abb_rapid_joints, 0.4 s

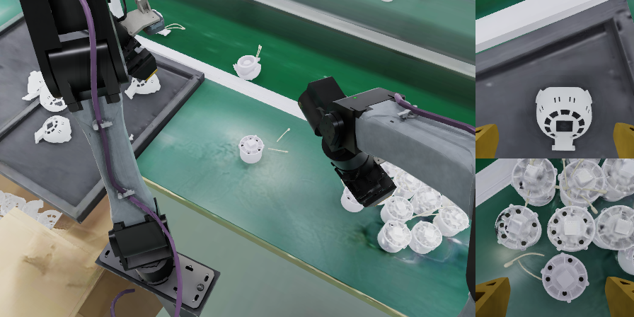R joints 47 103 72 -55 30 85, 287 -42 93, 40 -30 -87, -63 -78 -2, 66. L joints 43 119 96 -56 20 65, 361 488 89, 36 -13 -93, -41 -91 -3, 79. Camera -133 8 698, 49 24 -84, 43 -90 0
T_ROB_R: MoveAbsJ [47.1,102.5,71.7,-55.2,29.8,85.0], vmax, fine, tool0;
T_ROB_R: g_MoveTo 66.0;
T_ROB_L: MoveAbsJ [42.7,119.2,96.1,-56.0,19.7,65.1], vmax, fine, tool0;
T_ROB_L: g_MoveTo 79.3;

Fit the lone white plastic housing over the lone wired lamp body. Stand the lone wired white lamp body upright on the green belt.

T_ROB_R: MoveAbsJ [47.2,102.9,71.9,-57.0,30.9,85.1], vmax, fine, tool0;
T_ROB_R: g_MoveTo 65.3;
T_ROB_L: MoveAbsJ [42.7,119.7,96.6,-57.0,20.4,65.3], vmax, fine, tool0;
T_ROB_L: g_MoveTo 78.3;
